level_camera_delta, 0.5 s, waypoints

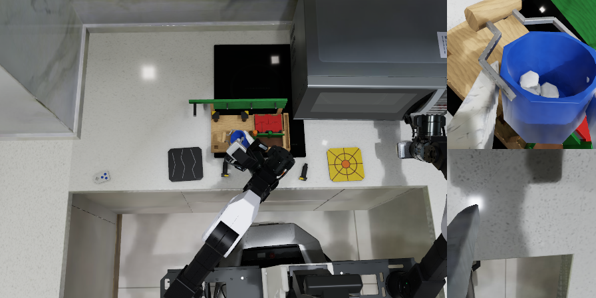R 579 1217 366, 19 92 34, 98 -21 1, 76. L 51 1210 387, -39 43 82, 69 -46 57, 50. Camera 1336, 0 96 28, 100 0 0

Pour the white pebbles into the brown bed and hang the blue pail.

R645512494492510520501 L621520514503506487458
